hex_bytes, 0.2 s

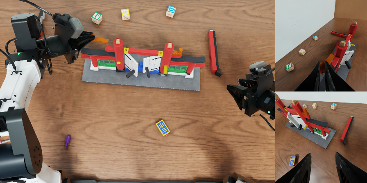R 291 683 262, -51 56 65, 84 20 50, 43. L -132 673 412, 81 32 49, 50 5 -86, 11. Camera 885, 1 94 33, 100 -1 0

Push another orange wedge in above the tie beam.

8188577CD8008277658528027FC7FB8127F7803FFF
